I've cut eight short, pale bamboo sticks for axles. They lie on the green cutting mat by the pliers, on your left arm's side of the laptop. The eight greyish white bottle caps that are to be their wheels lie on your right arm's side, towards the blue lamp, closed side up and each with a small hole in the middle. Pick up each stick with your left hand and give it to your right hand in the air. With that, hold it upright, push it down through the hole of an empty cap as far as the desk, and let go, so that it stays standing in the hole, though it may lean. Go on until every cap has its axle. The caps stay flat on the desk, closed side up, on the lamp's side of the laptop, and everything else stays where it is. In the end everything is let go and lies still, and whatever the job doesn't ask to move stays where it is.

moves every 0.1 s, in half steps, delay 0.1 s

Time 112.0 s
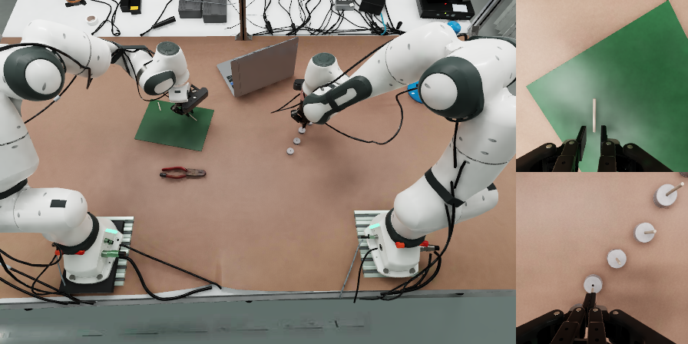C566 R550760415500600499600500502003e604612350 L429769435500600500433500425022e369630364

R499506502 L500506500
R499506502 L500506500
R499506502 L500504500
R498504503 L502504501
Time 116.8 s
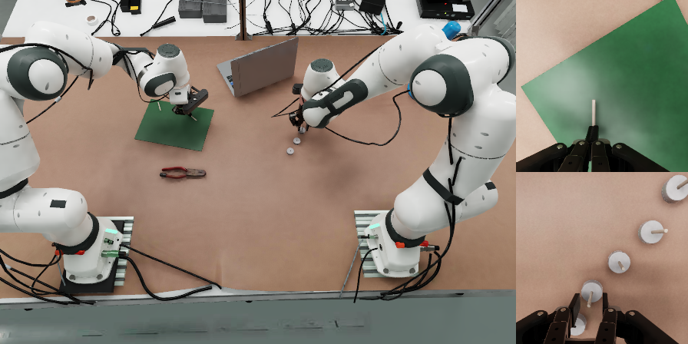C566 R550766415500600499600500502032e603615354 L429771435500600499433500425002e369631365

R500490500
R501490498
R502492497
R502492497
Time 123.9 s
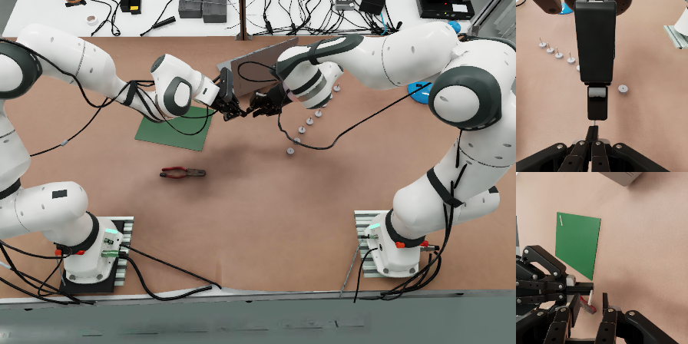C566 R495729408429571499571571501030e602610345 L491733410571571500501499400002e363627362

R500500500500500500470
R500500500500500500487
hold
hold
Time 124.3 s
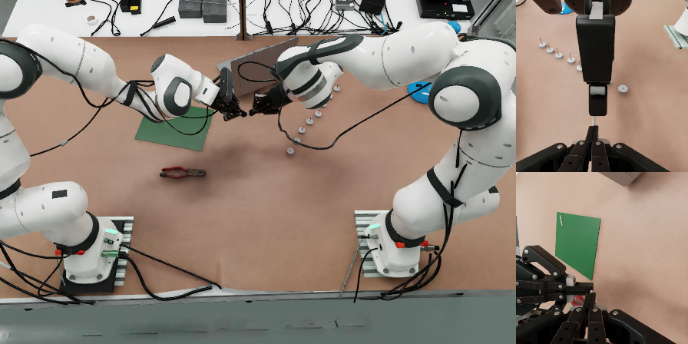C566 R495729408429571499571571501003e603610345 L491733410571571500501499400002e363627362

L497500501500500500519
L497500501500500500519
L497500501500500500519
L498498499500500500505
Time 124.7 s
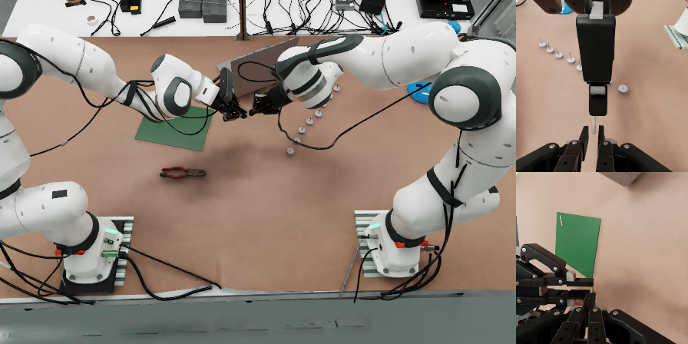C566 R495729408429571499571571501003e603609344 L491733410571571500501499400021e363627361

R512488500 L488488500
R523478500 L477478500
R543470498501500491497 L443474510502504504500
R559468496499500486496 L414472518504510505500
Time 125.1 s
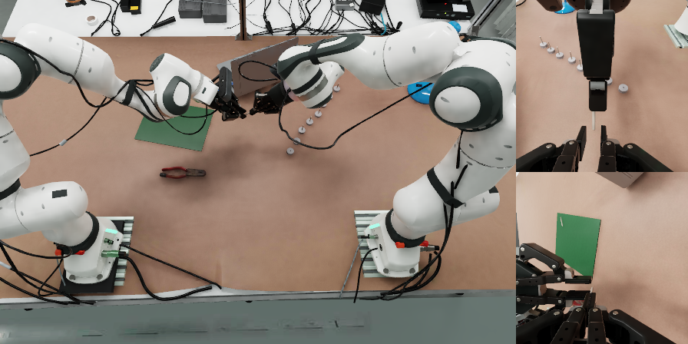C566 R498726409430571500571570502003e603608341 L487732411570571500501499400022e360625359

R572476490498500476496 L387482532511524513500
R579486485498498468496 L373494540516538519500
R582500484498498464496 L369506547522550525500
R580510483499500460496 L376510551526556527500
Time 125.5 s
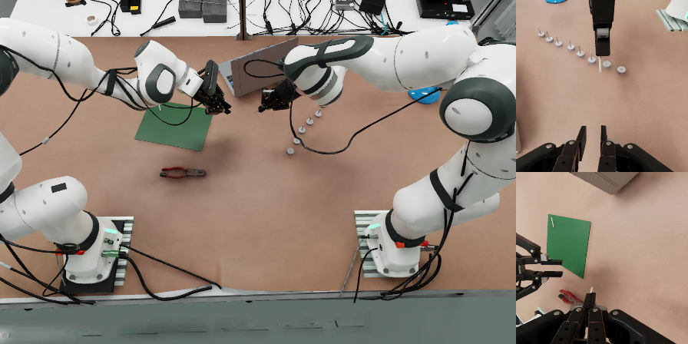C566 R508724408441581499581559502003e605604334 L468732415561579493484503401022e354621355

R579520482500500458496 L383514558529562529500
R576526483498500457496 L387518563531566530500
R571530483498500457496 L389522564531570533500
R569532486499500455497 L390524566531574533500
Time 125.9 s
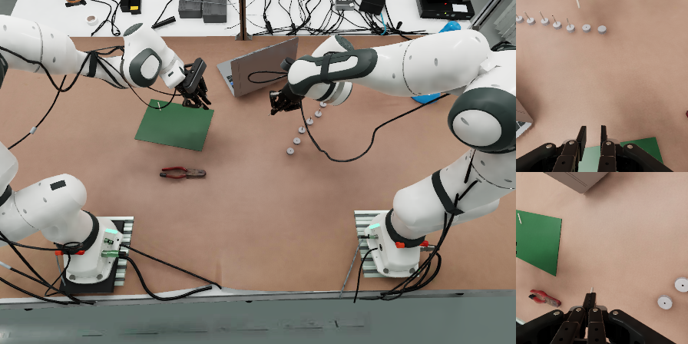C566 R518726406457590499590543502003e606603330 L450735422545588488458509410022e352619353

R567534489501500456496 L391530567530574535500
R565536490501500456496 L394534567529574534500
R562540491502500459496 L396538568527572533500
R559542491501500461496 L397542566527572533500
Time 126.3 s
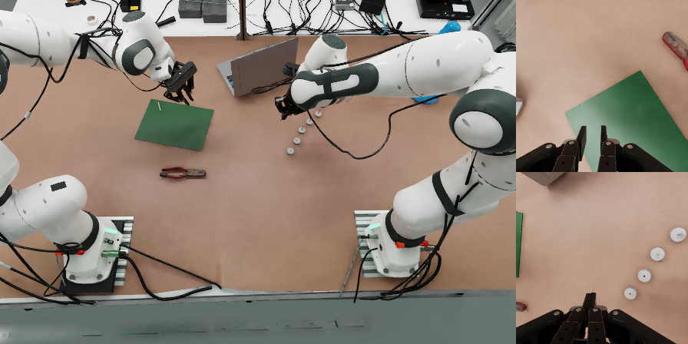C566 R530732404480598499598520501003e607603329 L429741431520597490426508434022e352620353

R555548494500500465496 L395548565525566529500
R551554493501500468496 L396552563521562527500
R544562496501498475496 L397558562517554522500
R539570498501498479496 L399564563513546517500
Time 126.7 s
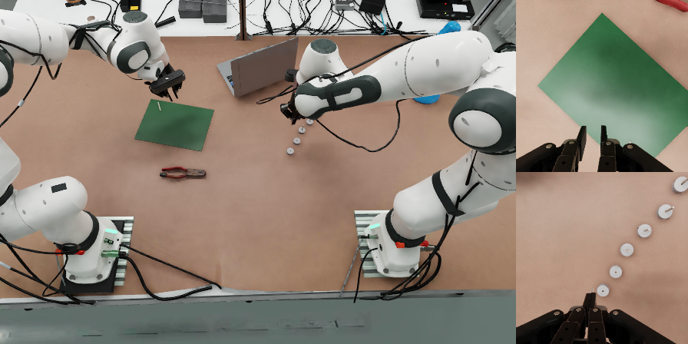C566 R538736402494600500600506501003e607603330 L413746438504600496412502453022e352620354

R531576500498498487496 L408574563508532510500
R525578501500498493496 L417584564504524500500
R516582505 L441592558501518494500
R510586506 L460598551501514491500
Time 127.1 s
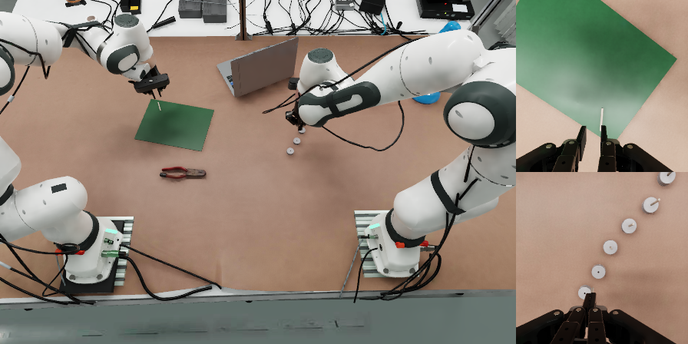C566 R544746401500600499600500501003e606605335 L394754446496600499408496461022e349623357

R501578505 L485592540499514490500
R495568504 L504584533499514490500
R488552504 L517568527501514491500
R485540505 L521558522501512491500
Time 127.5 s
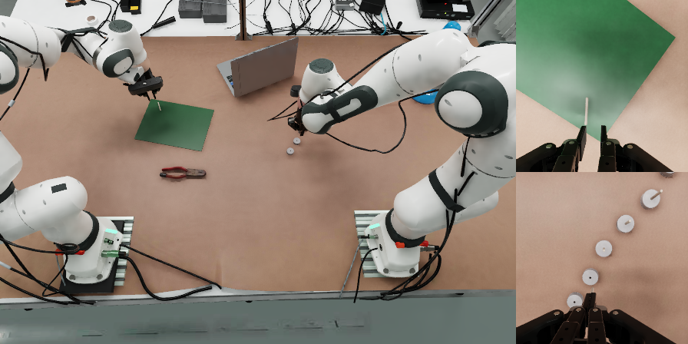C566 R546754401500600499600500501003e605606339 L390760448497600499408497461022e347627360

R485528505 L524548519501512494500
R486522508 L523542516501512494500
R486520508 L523540516501512494500
R486520508 L523540516501512494500
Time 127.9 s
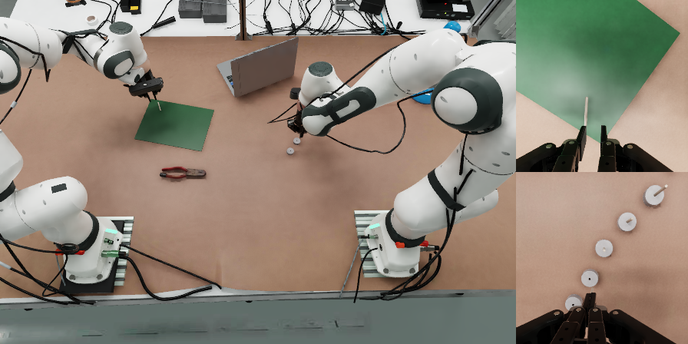C566 R546755401500600499600500501003e605607341 L390762448497600498408497462022e346628361

R486520508 L523542516501512494500
R486522508 L523542516501512494500
R486522508 L522542511500510493500
R485522505 L519540507500508493500
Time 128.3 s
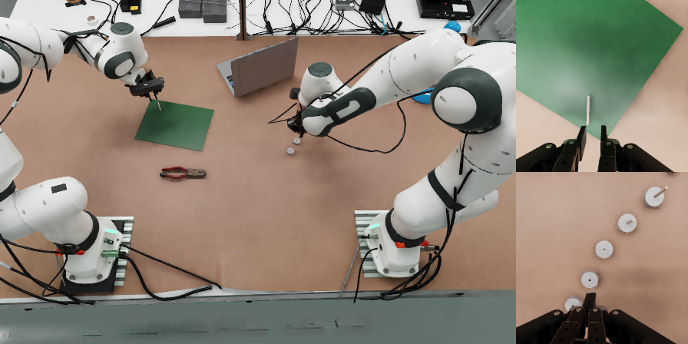C566 R546757401500600500600500502003e604608342 L391763450498600500407498463022e346630362

R488518504 L517538506499508495500
R491510506 L514534504499506495500
R492502509 L514528504499506497500
R494498510 L511524505499506497500
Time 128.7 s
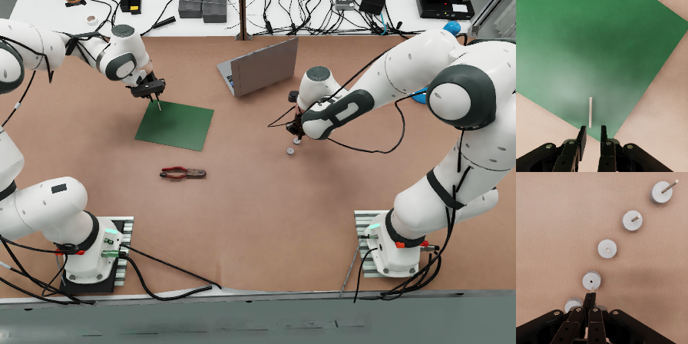C566 R545759401500600499600500502003e604609344 L391765450499600500407499464022e346631363

R494498510 L511522502499506497500
R496500507 L511522502499506497500
R498504503 L511522502
R500506500 L509522501
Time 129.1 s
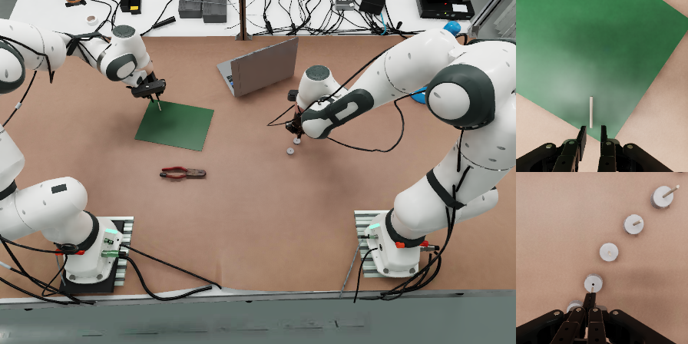C566 R544759402500600500600500502003e604609345 L392766450499600500406499465022e346632364

R500506500 L509520501
R500504500 L506516501
L506514501
R500502500 L506510501
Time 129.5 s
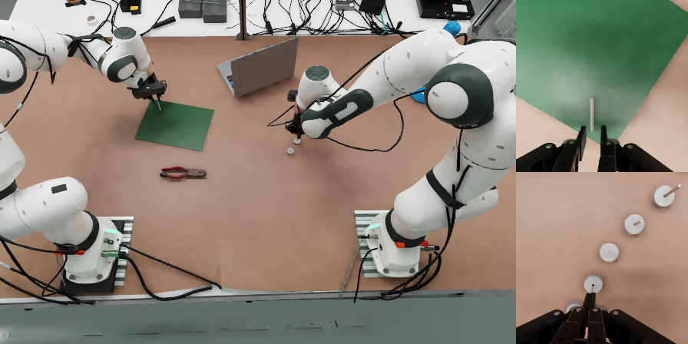C566 R544759402500600500600500502003e603610345 L392768450499600499406499466022e346633365

L504510500
R500504500 L504508500
L502506501
hold
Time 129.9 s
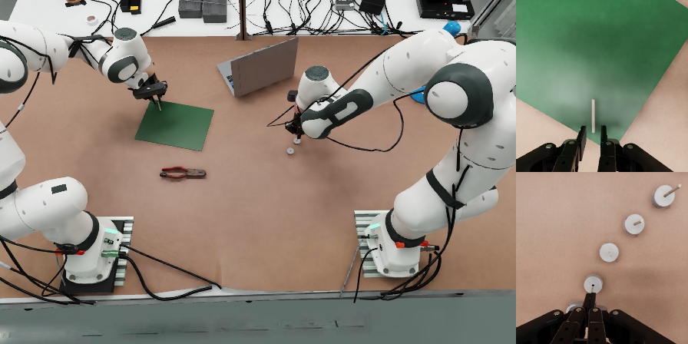C566 R544760402500600500600500502003e603610346 L393768450500600499406499467022e346634365

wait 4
L500502500
L500504500500498500500
R500502500 L500504500
R500504500 L501504503
L501504503
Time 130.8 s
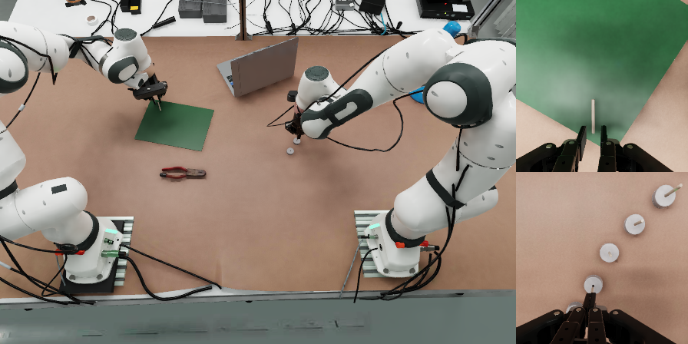C566 R544760402500600500600500502003e603610346 L392769450500600499406500467022e346634366

L502504501
R500504500 L502504501
hold
R500504500 L500504500
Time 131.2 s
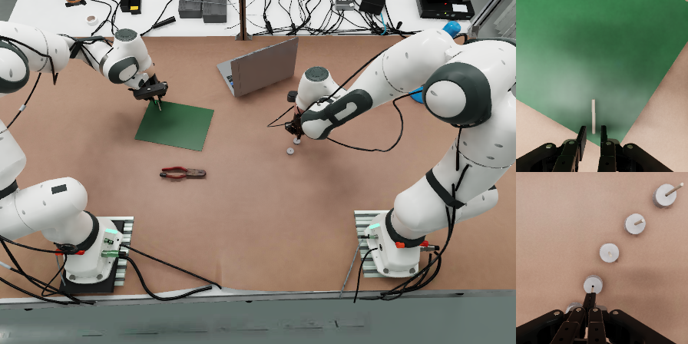C566 R544760402500600500600500502003e603610346 L393770451500600499406500467022e346635366

hold
R499504502
L500502500
R499504502 L502502501
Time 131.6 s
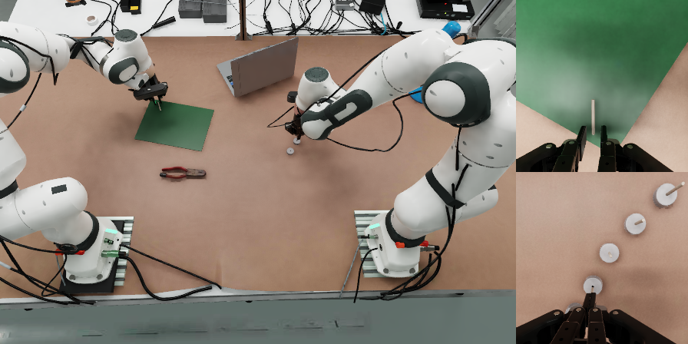C566 R544761402500600500600500502003e603610347 L392770451500600499406500467022e346635366

L502504501
R498504499 L502504501
L500504500
R500502500
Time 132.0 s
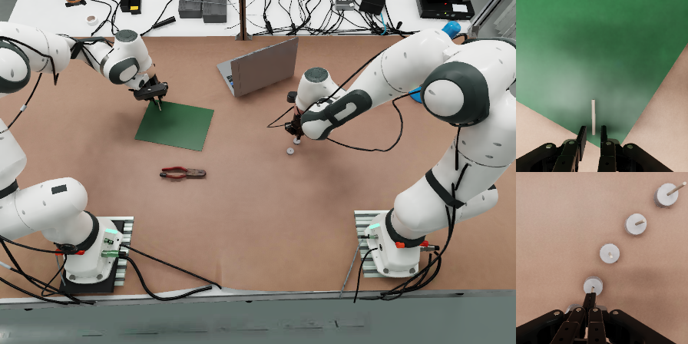C566 R544761402500600500600500502003e603611347 L393771451500600499406500467022e346635366

R500502500
R500502500
R500504500
R500504500
R500504500
R500506500
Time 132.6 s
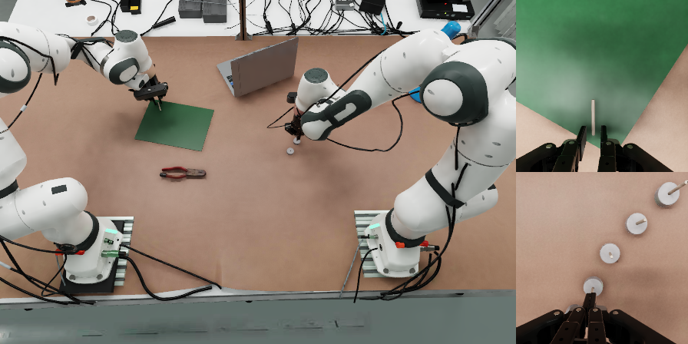C566 R544762402500600500600500502003e603611348 L392771451500600499406499466022e346635367

R500508500
R500510500
R500512500
R500512500
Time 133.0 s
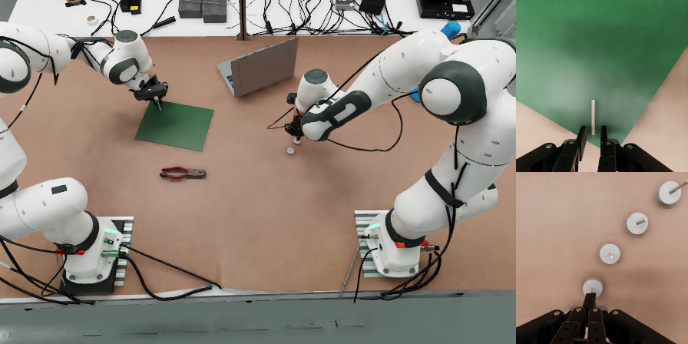C566 R544763402500600500600500502003e602612348 L392771451500600499406499466022e346635367

R500510500
R498508499
R498506499
hold
